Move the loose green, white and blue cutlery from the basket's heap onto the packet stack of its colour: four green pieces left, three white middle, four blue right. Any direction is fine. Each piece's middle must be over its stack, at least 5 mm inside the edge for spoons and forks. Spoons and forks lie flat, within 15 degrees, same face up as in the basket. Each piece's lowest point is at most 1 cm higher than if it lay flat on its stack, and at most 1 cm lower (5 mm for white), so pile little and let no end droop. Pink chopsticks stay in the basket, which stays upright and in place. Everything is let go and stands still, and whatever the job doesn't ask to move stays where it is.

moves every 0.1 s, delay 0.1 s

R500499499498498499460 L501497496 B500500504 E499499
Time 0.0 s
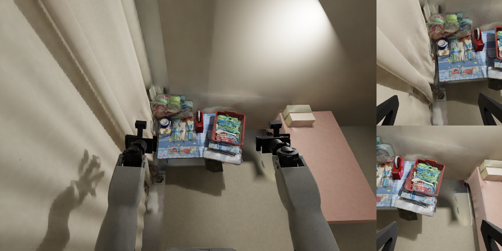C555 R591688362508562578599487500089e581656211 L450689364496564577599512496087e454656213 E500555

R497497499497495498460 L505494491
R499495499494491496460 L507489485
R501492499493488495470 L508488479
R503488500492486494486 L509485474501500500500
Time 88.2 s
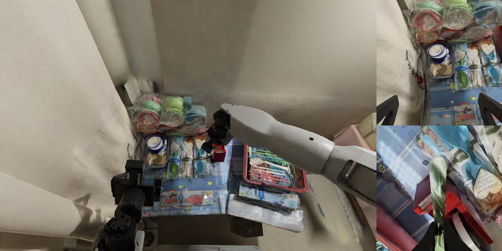C555 R529689353499600500424500565009e609615282 L461643303496558581599512496087e457635153 E500555

R469494501501487500491
R467494500501487500491
R466495500501485500491
R471495501501488500491
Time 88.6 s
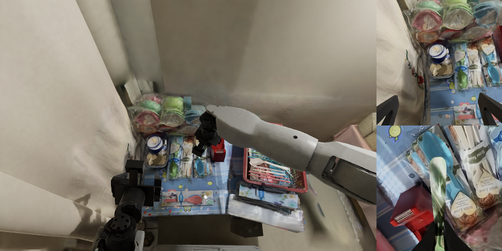C555 R516689351499600499413500549009e601615285 L461643303496558581599512496087e457635153 E500555

R467494500501488500491
R465495499501485500491
R469495500501487500491
R467498500501487500491
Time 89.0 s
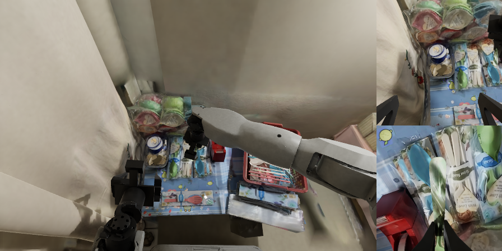C555 R504689349500600499405500532009e592615289 L461643303496558581599512496087e457635153 E500555

R466502501501486500491
R470503501501488499491
R470510499501489500491
R474519501501490500491
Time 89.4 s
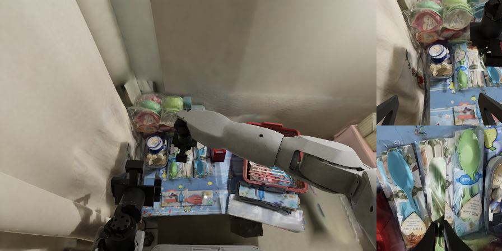C555 R492692348500600499401500515009e582615291 L461643303496558581599512496087e457635153 E500555

R477525501500490500491
R484529501500493500491
R490529501501497500491
R496528501
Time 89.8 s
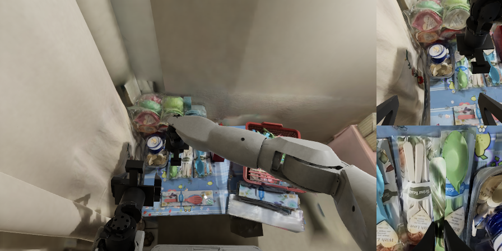C555 R484701349499600500400499503009e572616291 L461643303496558581599512496087e457635153 E500555

R498520500500499499491
R500515503
R500512504
R499511503
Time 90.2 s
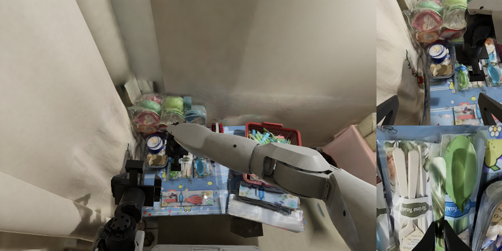C555 R484711347499600499400499503009e568619289 L461643303496558581599512496087e457635153 E500555

R499508503
R500507503
R500504503
R500505502
